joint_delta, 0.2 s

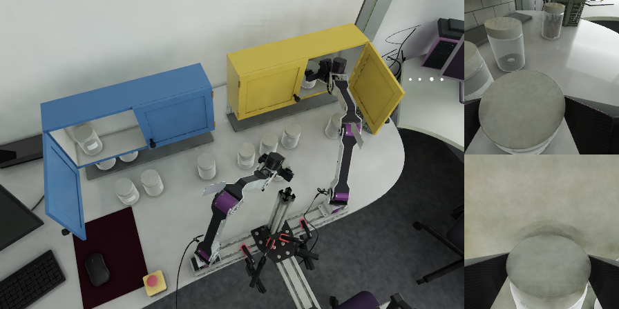R joints -25 129 111 -4 -28 -10, 614 -492 252, 94 7 -33, 7 -100 0, 77. L joints -61 114 65 14 -1 1, 257 -166 98, 40 -71 -58, -87 -48 0, 75. Camera -294 315 1273, 49 -21 -85, -38 -92 1

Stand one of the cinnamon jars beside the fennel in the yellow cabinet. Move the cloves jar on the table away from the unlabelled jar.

R498495505493499500512 L501492498496503498513
